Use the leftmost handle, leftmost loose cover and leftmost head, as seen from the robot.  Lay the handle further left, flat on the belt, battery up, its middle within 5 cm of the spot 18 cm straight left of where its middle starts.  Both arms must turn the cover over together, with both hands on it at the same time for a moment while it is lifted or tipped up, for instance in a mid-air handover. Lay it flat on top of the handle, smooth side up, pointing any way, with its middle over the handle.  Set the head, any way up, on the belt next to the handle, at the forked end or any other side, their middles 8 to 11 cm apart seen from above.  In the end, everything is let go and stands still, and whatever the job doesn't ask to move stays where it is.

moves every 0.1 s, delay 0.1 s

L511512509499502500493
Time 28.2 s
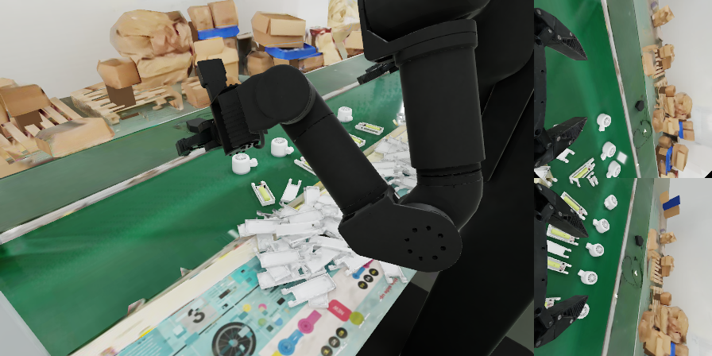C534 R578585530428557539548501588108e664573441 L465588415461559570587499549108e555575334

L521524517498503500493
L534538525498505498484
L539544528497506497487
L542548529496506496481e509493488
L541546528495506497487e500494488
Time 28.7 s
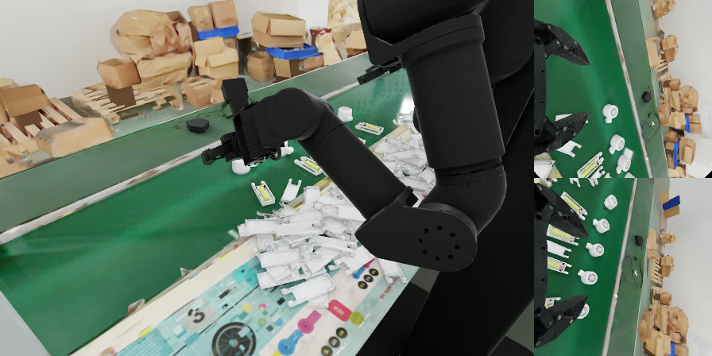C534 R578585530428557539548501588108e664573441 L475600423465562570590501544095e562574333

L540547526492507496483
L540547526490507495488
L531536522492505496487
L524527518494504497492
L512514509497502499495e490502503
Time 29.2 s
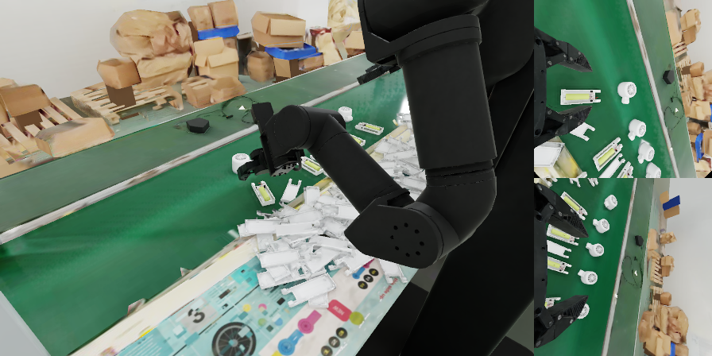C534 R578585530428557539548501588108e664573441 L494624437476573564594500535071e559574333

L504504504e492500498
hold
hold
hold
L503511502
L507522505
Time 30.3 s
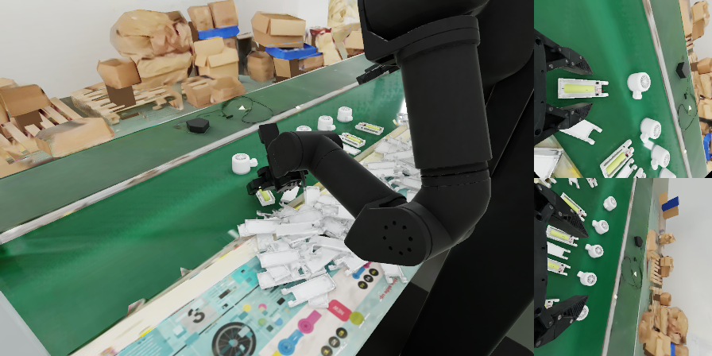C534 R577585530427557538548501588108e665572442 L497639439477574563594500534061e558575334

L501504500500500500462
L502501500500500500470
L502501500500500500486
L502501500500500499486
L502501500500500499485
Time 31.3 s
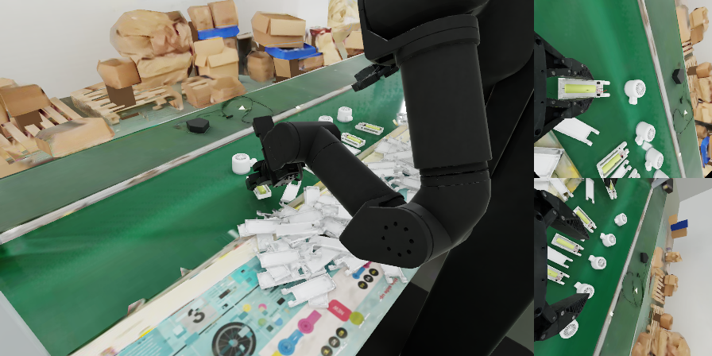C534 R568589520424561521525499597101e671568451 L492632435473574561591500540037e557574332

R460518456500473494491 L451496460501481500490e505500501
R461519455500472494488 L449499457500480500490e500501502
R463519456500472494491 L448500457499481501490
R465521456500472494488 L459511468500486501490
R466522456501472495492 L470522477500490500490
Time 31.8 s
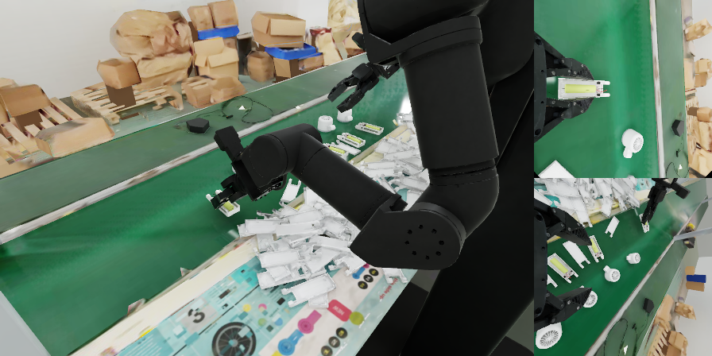C534 R552598500428569488483499598086e671563472 L471631416456575550576500565037e560575334

R469525456503473495489 L487525488500495499490
R470527455505473495492 L494520497e492497492
R472528453505473495488 L499511500500499500525e490495488
R473530454505473495491 L500504498499500500525
R473530453505473496488 L500500500500501501521
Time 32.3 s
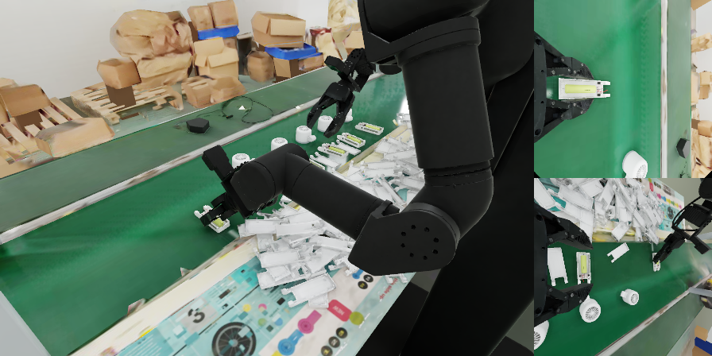C534 R536613476450577460436498576069e652561492 L463640410452575546569500572046e558575333

R473530453505472496492 L500499500500501501509
R474530453505473495489 L502486498500500500505
R474529455505474495492 L502471497e493494488
R479523464504479497491 L499462498e492494487
R484517474503484498495 L499464495
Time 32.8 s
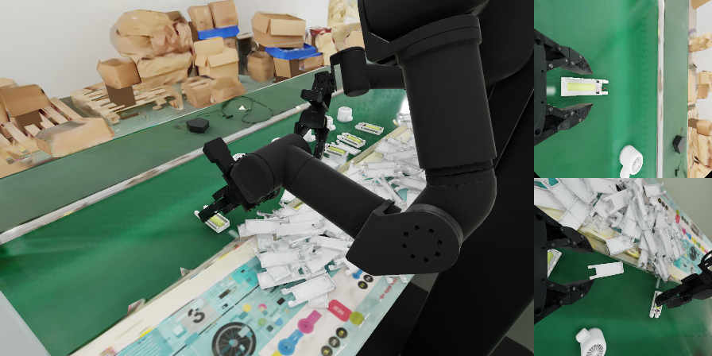C534 R524628453478583450408499540054e626565494 L465634410452575547569499572063e557573331

R492509487502492498500 L500478498
R496502495 L498491499
hold
hold
hold
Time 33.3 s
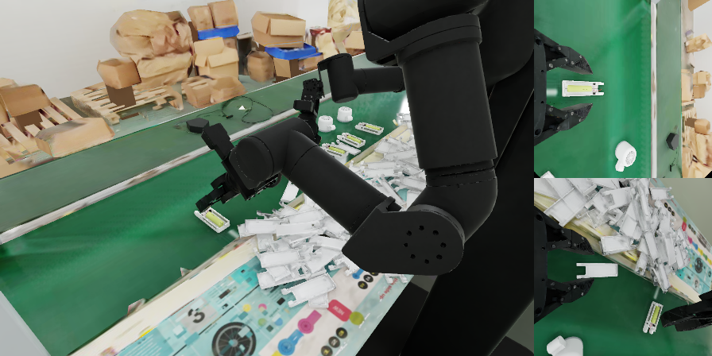C534 R521631448484585450405500530051e617565493 L465627409452574547569500572064e556573329

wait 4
R498510499
R497520498
R498522497499499500500
R499520496
R499516498
R501514498
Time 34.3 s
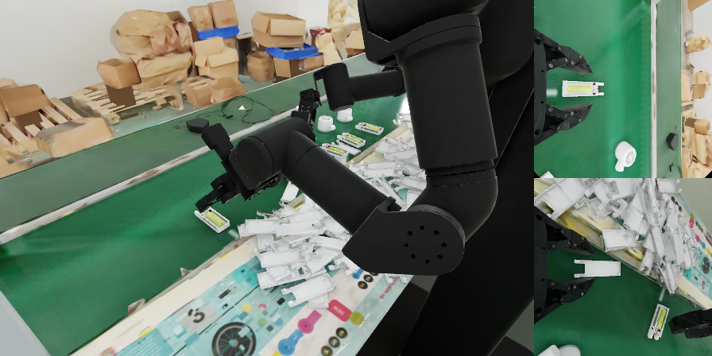C534 R520639448485585449404500529051e615566491 L465626409452574547569500572064e556573329

R501508499
R501504498
R501502499
R501502499
R501502499
R501502499
R501502499
R501502500
R501502500
R501502500
R501502500
R501502500
R502502500
R502503500
R501503500
R501503500500500500471
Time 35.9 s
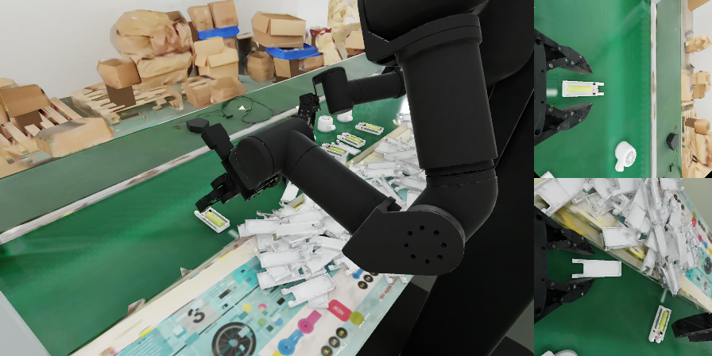C534 R520642447485585449404500529051e615567490 L465626409452574547569500572064e556573329

R502503500500500500471
R502504502501501499477
R503504503501501499487
R503503503501501499487
R503503503501501499487
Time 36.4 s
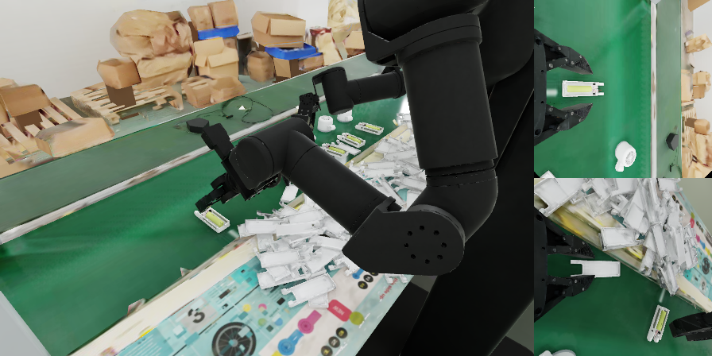C534 R519641446484584448404500528036e614567490 L465626409452574547569500572064e556573329

R503489503499503498490
R502475503496505497490
R497466502489511496490 Le494497494
R493466503484516495490 Le494496493
R493469506481520492490 L499502498
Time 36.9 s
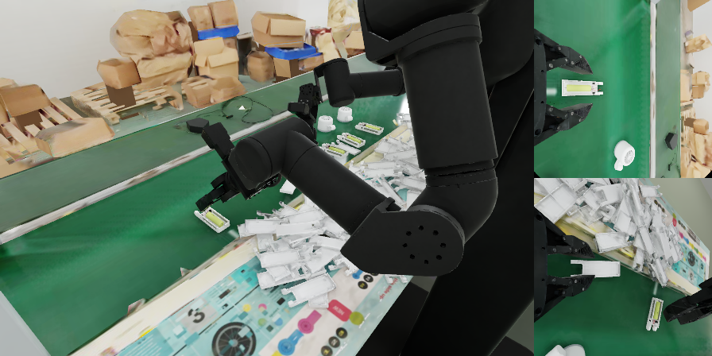C534 R520632447483580442408509539036e616567490 L465626410452574547569500572064e555572329

R492469506479521491490
R490469505479522492490 L505496507507498491500
R489470505479522492490 L509490514514497483500
R489476504480521493490 L504485515516495481500e489510519
R489481504482519494490 L503486515516495481500e486509518
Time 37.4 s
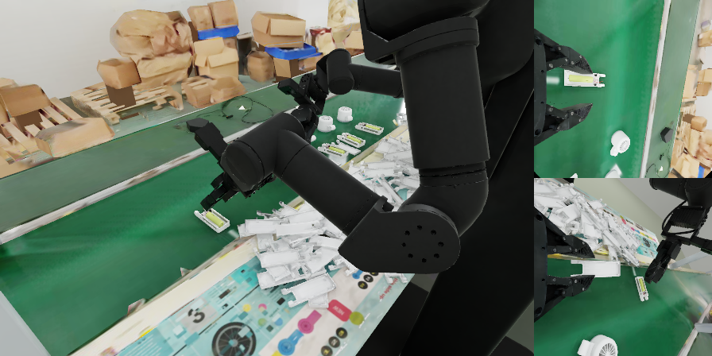C534 R517620449472561426429539559036e618570486 L468625412461575553568484572064e555574331

R492487503481520492490 L503488514516495481500
R494489503479521492490 L505488515517495480500
R495491502478522492490 L506488516517495481500
R495493503478523491490 L506488516517495481500e489506520
R495492502478523491490e505511470 L510488520517496481500e489503510
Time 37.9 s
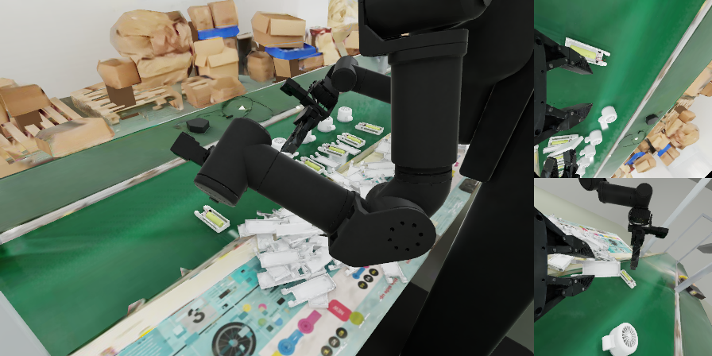C534 R513614450449539423464571560036e620576473 L473619422484565574546438564064e549579345

R494491503478523492490e504510468 L512490521516495480500
R496493506479522492490 L515491523515496479500
R495492504478522492490 L516492525516496479500e499502510
R495492504477523492490 L517493525516496480500
R497495507478523491490 L520495525516496479500
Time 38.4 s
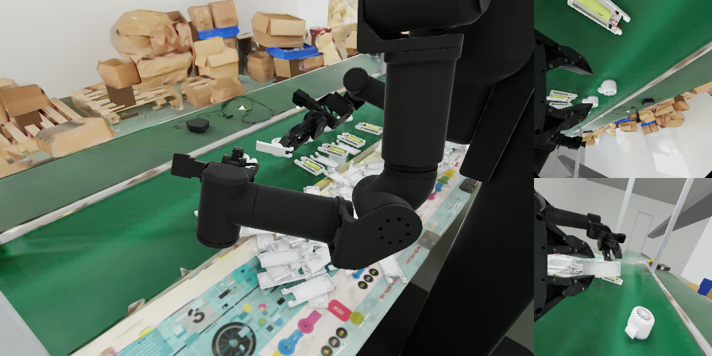C534 R509610450426522436496593536036e622581456 L481614434498543590515411543064e547581350

R498498508478523490490 L520494526517496479500e508501502
R498499506476523489490e532501476 L520495526517496479500e507499496
R499501503477523489490 L524499524512498483500
R500502498478521490490 L524499525509498487500
R500498496487512495490e523497487 L522497526505499493500e514500500
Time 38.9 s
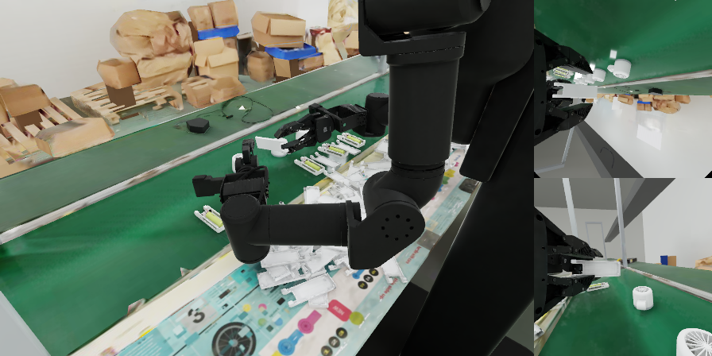C534 R507608454410517461519598499036e633582445 L490611446502519598484403519064e551581354

R501500495496502499490e515498506 L521499523501500497500e511498492
L514499512
R499498501 L506500503
R499497502 L499500498
R499498502 L499500498
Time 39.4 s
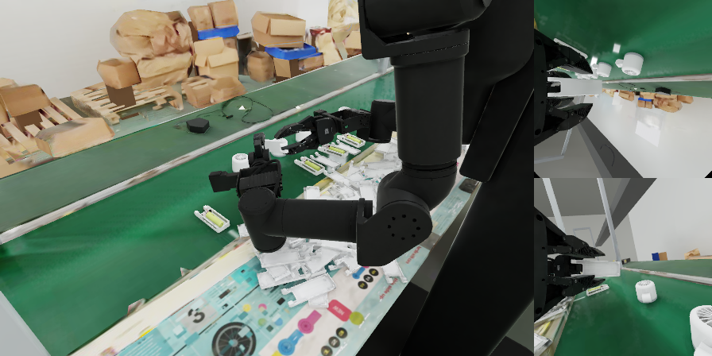C534 R507608452407517467522596486036e639581443 L498611455502514599478403514064e557581354

R500498502 L499500498
L499500499
hold
hold
hold
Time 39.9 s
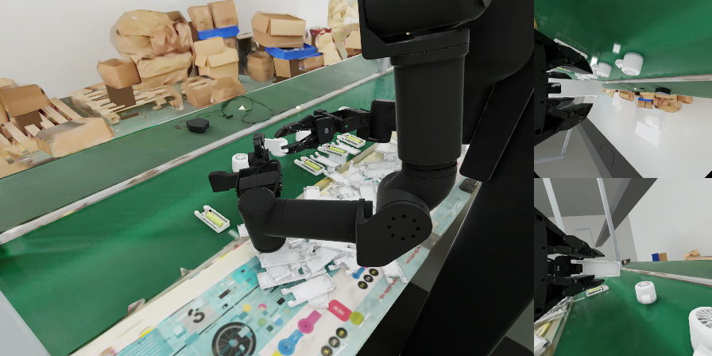C534 R507608453407516468522596486036e639581443 L498611455502514599478404514064e557581353

L505499502500500500495
L510499504500500500495
L513500506500500500491e507497488
Re512498517 L514500507499500500493e505496485
Re512498517 L511500503499501500463
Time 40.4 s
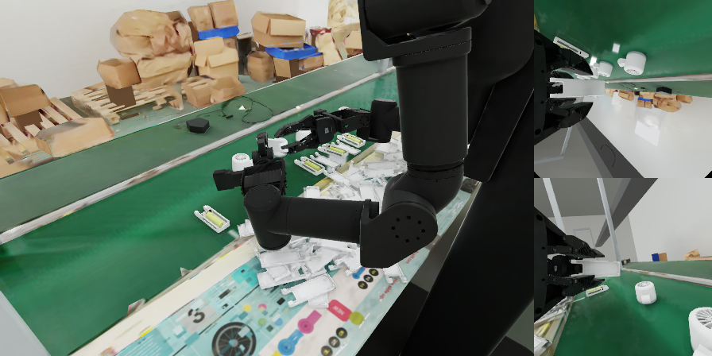C534 R507608453407516468522597485036e640581444 L501610456501515599478403514057e558581351

R501502495 L506500501500501500466
R499500498 L500500500500500500475
L500500501500500500486
L500500501500500500486
L500500501500500500486
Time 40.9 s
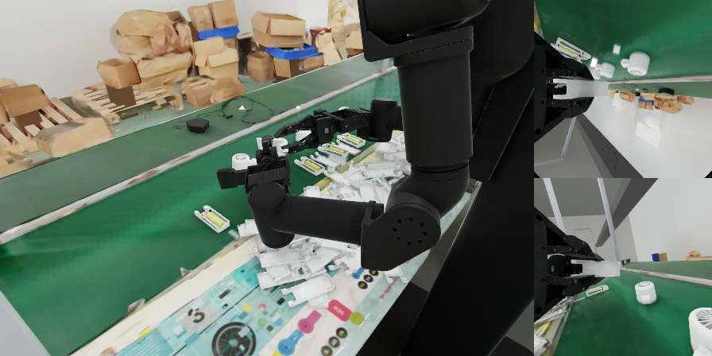C534 R507608453407516468522597486036e642581447 L503610457502515599478404515036e559580349

hold
hold
R500500501500501500525
R500500500500501500525
R500500499500500500520
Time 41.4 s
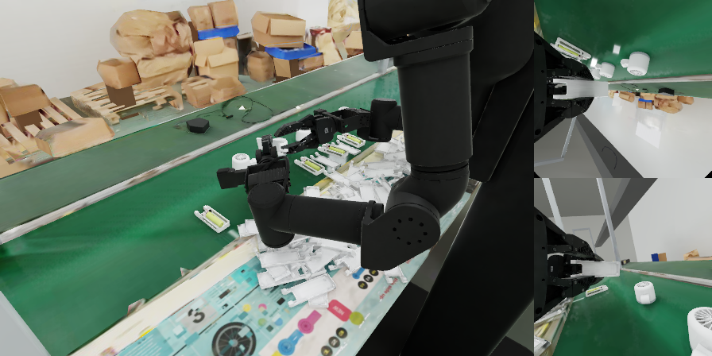C534 R507608453407516468522597486046e642581448 L502610457502515599478404515037e559580349

R500500499500500499508
hold
hold
hold
hold
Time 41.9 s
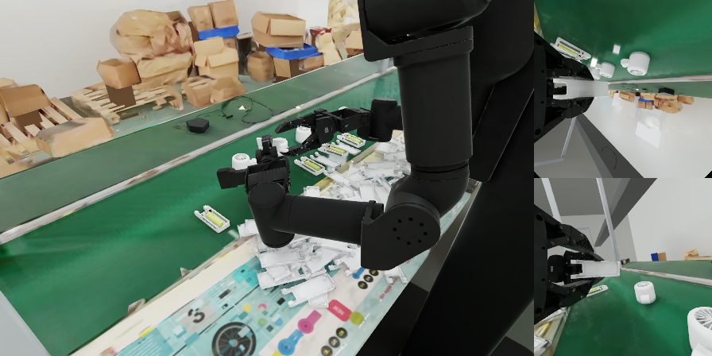C534 R507608453407517468522596486060e643580448 L502610457501515599478404515037e558580348

R511500512 L491501489499500502490
R521499525 L482503479497501504490
R526501534508500498500e526492531 L475506473491502511490e476492469
R524501531514499497500e527490532 L476508475486503517490e475489464
R523499525521497495500 L481508476483505520490
R521498525525497494500 L482509477483505520490
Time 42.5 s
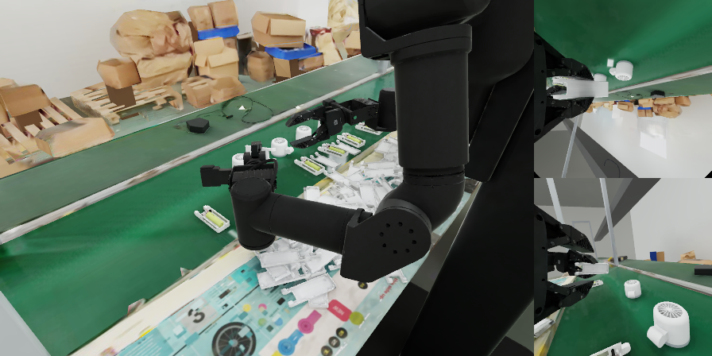C534 R516607465408523470525597498060e651577457 L494613447501530595496405530037e551577339

R521496528526498494500 L478507476484504520490
R521496527526498494500 L477507476484504520490e484488477
R521496527526497494500 L477507476484504520490e484487478
R521495527527497494500 L480508476483505520490
R521496527527498493500 L481508477483505520490
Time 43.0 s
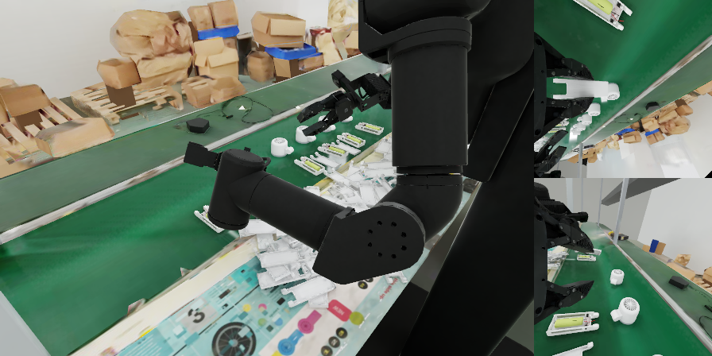C534 R526606478412544481533584542060e661572465 L483618435493556582530422556037e543572329

R521496526526498493500 L479506477484504520490
R521496526526497494500 L479506477484504520490
R522496526526497494500 L481507477484505519490
R521496525526497494500 L481507478484505519490
R521496525526498493500 L481507478484505519490
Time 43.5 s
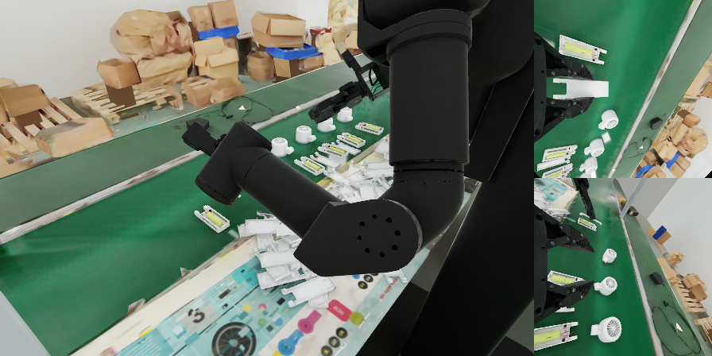C534 R536604491418557502538552576060e669565471 L472622423475573564556458571037e539567323

R521495525526498493500e515486505 L483507480484505519490
R521495525525497494500e516485504 L484508480483505519490
R520496524524497494500 L488513484487504515490
R520497523524498494500 L491516488492503510490e500497496
R512499511514498496500 L498522493496502504490e503501500
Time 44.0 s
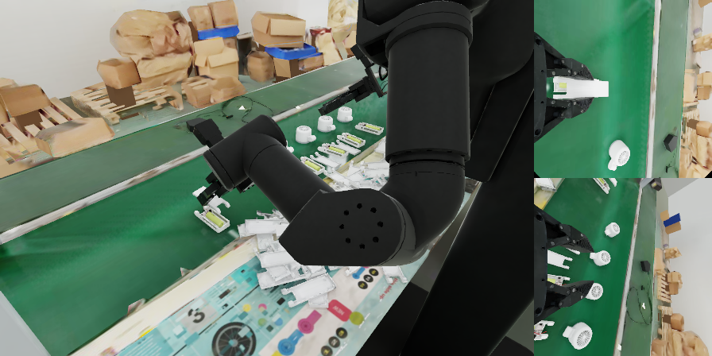C534 R545602504423560524539512591060e676558474 L463626414455576547568495573037e535563318

R505502499503499498500 L501524498
L503521500
L501516500
L500507500
L500502500
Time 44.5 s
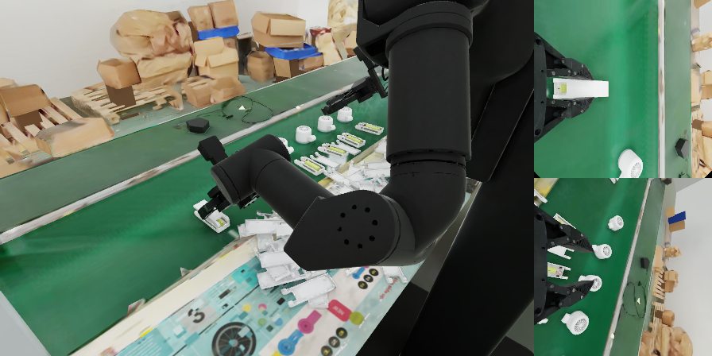C534 R548602506425559530538500593060e679555476 L462637412453577544569500572037e536564319

hold
hold
L500499501500500500526
L500499501500500500526
L500500501500500500522
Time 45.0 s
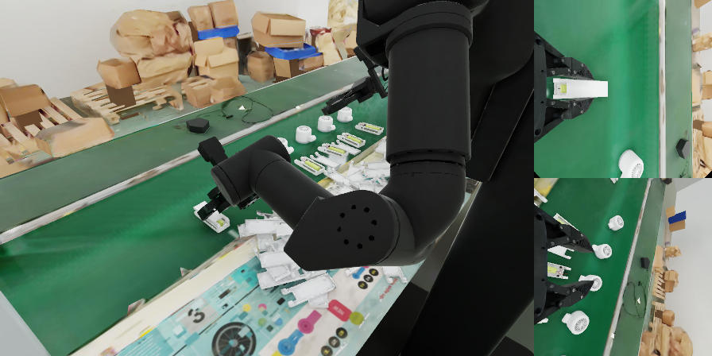C534 R548602506425559530538500593060e679555476 L462637412453577544569500572046e536564319

L500500500500500500509
hold
hold
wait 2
L500485500
L501470501
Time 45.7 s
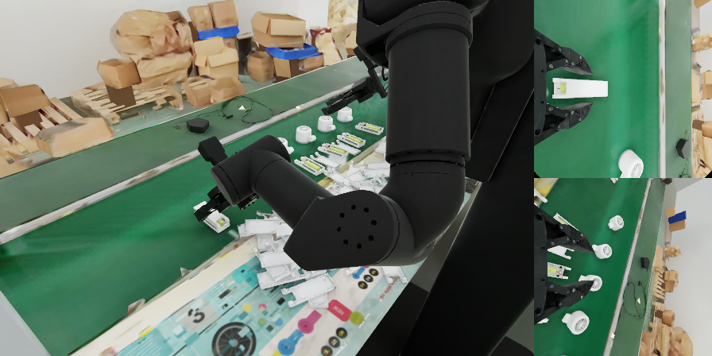C534 R548602506425559530538500593060e679555476 L462636412454577544569500572061e536565320

L502464515501498501500
L505468527500496501500
L513476547502493501510
L516482559502492502510e515537562
L523489566503492500515
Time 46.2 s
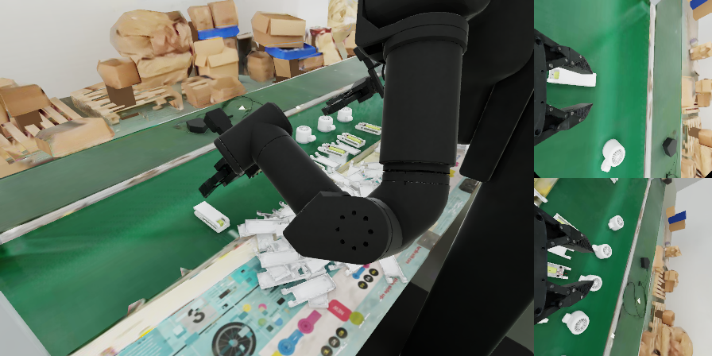C534 R548602506425559530538500593060e679555476 L466623423449577539562502578066e538572331

L520488566503492501510
L520494563502492501511
L521497564501492500507
L522500563501492500509e502504552
L522500563502492500506e498500546
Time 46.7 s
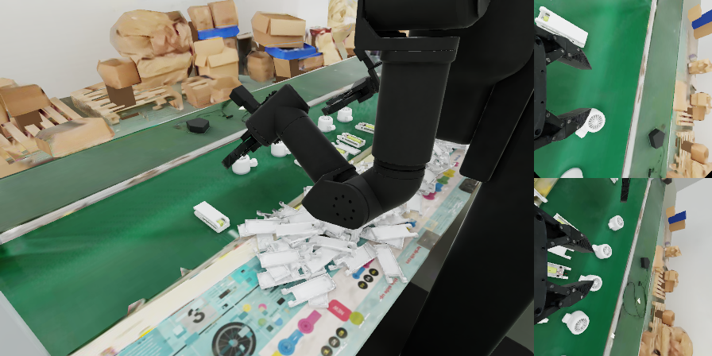C534 R548602506425559530538500593060e679555476 L474621450442575532550501587081e546582361

L517503549501494500506
L515502539501496500500
L506501519
L503501508e492499502
hold
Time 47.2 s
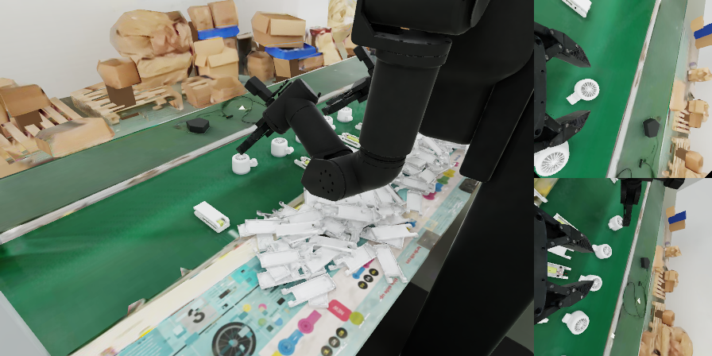C534 R548602506425559530538500593060e679555476 L482621472439575527540499591089e544581377

L498500499
hold
hold
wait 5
L497513502
L495525504
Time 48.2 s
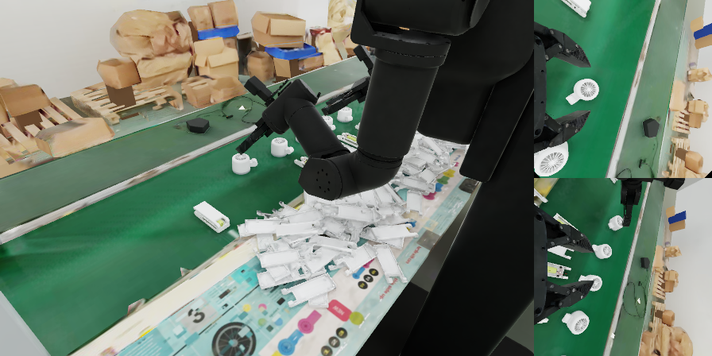C534 R548602506425559530538500593060e679555476 L481622472439574528540499591089e543581376

L493533503499500500493
L493534504499500500493e482498497
L495528502499500500494e479497496
L497522500
L500510501500501500460
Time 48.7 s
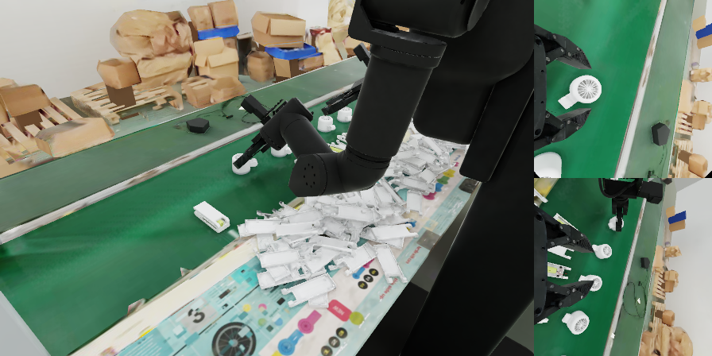C534 R548602506425559530538500593060e679555476 L478636474439575527540500592082e537581375

L500504500500500500460
L500500500500500501461
L500500500500500500478
L501500500500500500478
L500500500500500500478
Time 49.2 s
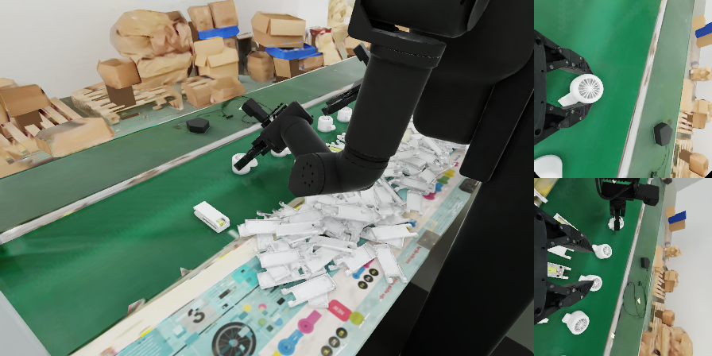C534 R548602506425559530538500593060e679555476 L478638474439574527541500591059e536580374

L500483498
L499467496
L493468477e484499474
L489479456e483498455
L486493440
L488497439
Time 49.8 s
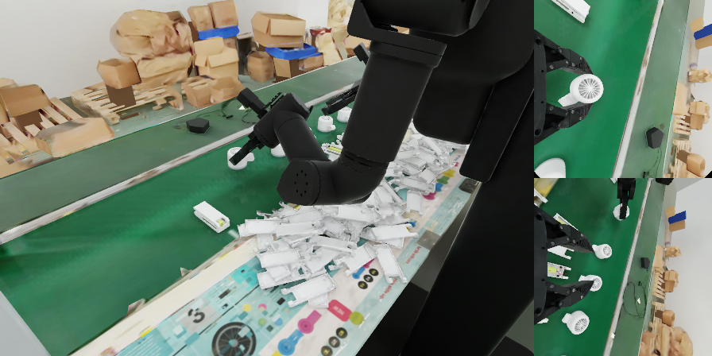C534 R548602506425559530538500593060e679555476 L476627465439574527541500591059e532580366

L487501435
L487502435
L491516452
L494530468e513494476
L500531485e513500493
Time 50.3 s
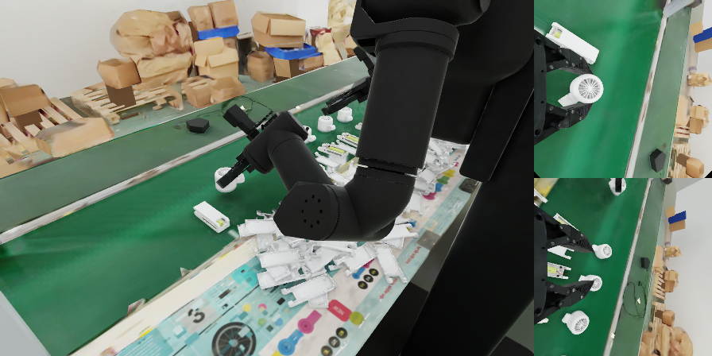C534 R548602506425559530538500593060e679555476 L470630436438574528541500591059e532575338

L501525493
L501511500500499499524
L502504500500500499524
L501500501501500500521
L501500501501500500509
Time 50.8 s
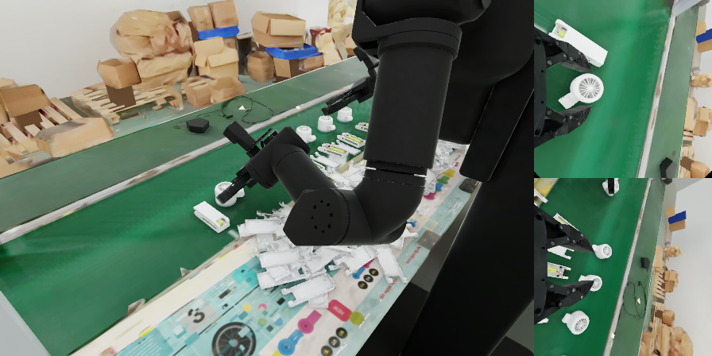C534 R548602506425559530538500593060e679555476 L470638433439574527541500591076e535575337

hold
hold
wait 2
L502483499
L504467498
L502453487500500501509
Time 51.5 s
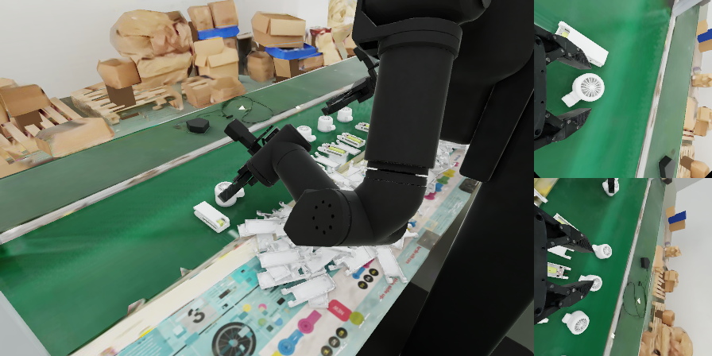C534 R548602506425559530538500593060e679555476 L471634433440575527541500591082e536574336

L503450476500500501509
L502458471500500501516e507488475
L501468472500500501512e510489478
L500484483500499501508
L499495493
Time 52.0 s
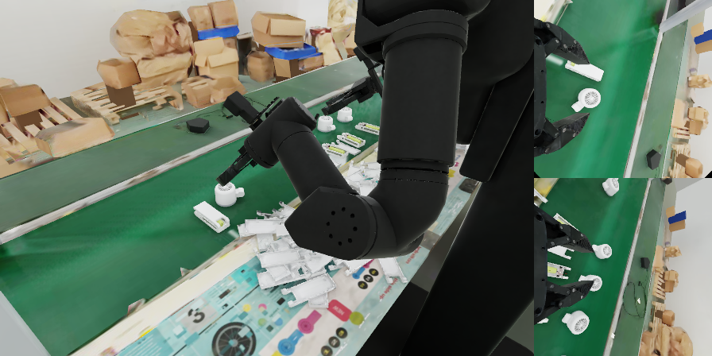C534 R548602506425559530538500593060e679555476 L473614422439575528541499591098e537570327

hold
hold
hold
hold
hold
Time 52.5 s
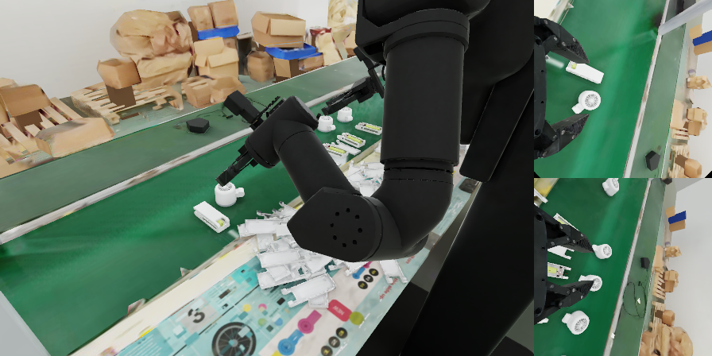C534 R548602506425559530538500593060e679555476 L473614421439574527540500591100e538569326

hold
hold
hold
hold
hold
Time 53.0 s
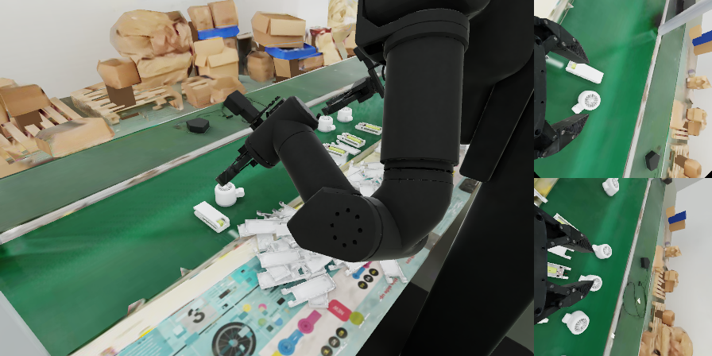C534 R548602506425559530538500593060e679555476 L473614421439574527540500592100e538569326

hold
hold
hold
hold
hold
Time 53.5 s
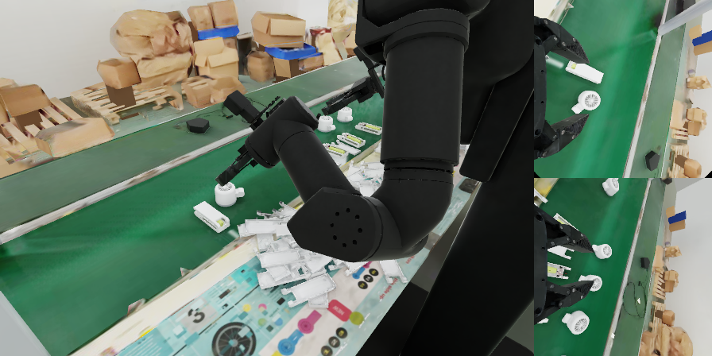C534 R548602506425559530538500593060e679555476 L473614421439574527540500592100e538569326

done
